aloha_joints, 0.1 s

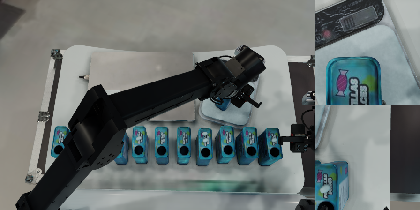R joints -2 45 37 -54 -1 -2, 197 -307 176, 41 0 -91, 0 -100 0, 44. L joints -57 136 114 -40 -11 -15, 340 -158 117, 36 -29 -89, -61 -79 0, 35. Camera 0 1 872, 36 5 -93, 3 -100 -4
[-0.989, 2.366, 1.987, -0.700, -0.192, -0.269, 0.40, -0.042, 0.793, 0.647, -0.943, -0.021, -0.035, 0.50]

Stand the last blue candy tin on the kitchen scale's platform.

[-0.988, 2.368, 1.983, -0.697, -0.198, -0.266, 0.58, -0.042, 0.793, 0.647, -0.943, -0.021, -0.035, 0.49]
